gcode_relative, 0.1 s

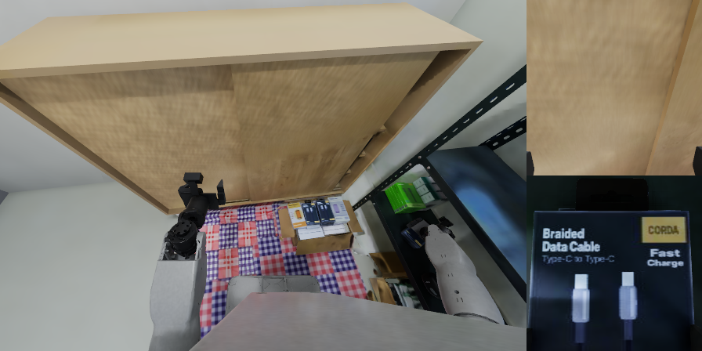R 368 -747 60, 27 -46 -85, -86 -51 0, 84. L 446 245 432, 94 -1 -35, -1 -100 0, 89. Base. Camera 160 58 932, 53 0 -85, 0 -100 0

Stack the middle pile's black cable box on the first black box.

T1 G91 G1 X-0.3 Y-2.6 Z-1.9 A0.0 B0.0 C-0.3 S78.9
